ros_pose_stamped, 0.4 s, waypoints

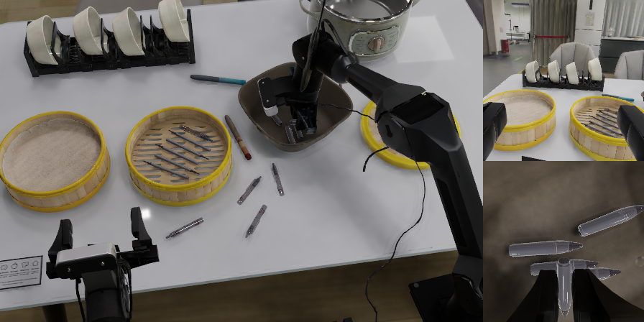R 467 -111 39, 8 3 -100, 100 1 8, 9. L 182 290 202, 100 0 2, 0 -100 1, 90. Camera -298 165 966, 59 -12 -80, -18 -98 1
right_pose: {position: {x: 0.4667, y: -0.1109, z: 0.0386}, orientation: {x: 0.702, y: 0.710, z: 0.040, w: 0.019}}
right_gripper: {position: 0.0090}
left_pose: {position: {x: 0.1815, y: 0.2901, z: 0.2021}, orientation: {x: 0.699, y: 0.005, z: 0.715, w: 0.003}}
left_gripper: {position: 0.0898}

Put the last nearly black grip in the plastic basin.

right_pose: {position: {x: 0.4661, y: -0.1109, z: 0.0379}, orientation: {x: 0.702, y: 0.711, z: 0.039, w: 0.019}}
right_gripper: {position: 0.0247}
left_pose: {position: {x: 0.1816, y: 0.2901, z: 0.2021}, orientation: {x: 0.699, y: 0.006, z: 0.715, w: 0.004}}
